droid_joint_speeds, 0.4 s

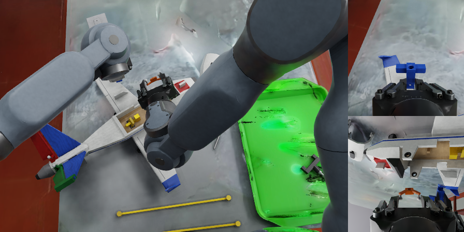R joints -114 -91 64 117 -22 -37 -56, 540 -74 163, 82 -16 -55, 4 98 -22, 45. L joints -33 -71 72 -79 -153 24 -64, 626 8 108, 38 -4 -92, -4 -100 3, 18. Camera 113 41 900, 38 -16 -91, -38 -92 0

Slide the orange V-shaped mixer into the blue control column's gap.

[-0.71, 0.17, 0.37, -0.33, -1.05, -0.17, -0.72, 1.00, 0.09, 0.02, -0.12, 0.00, 0.07, 0.04, -0.08, 1.00]
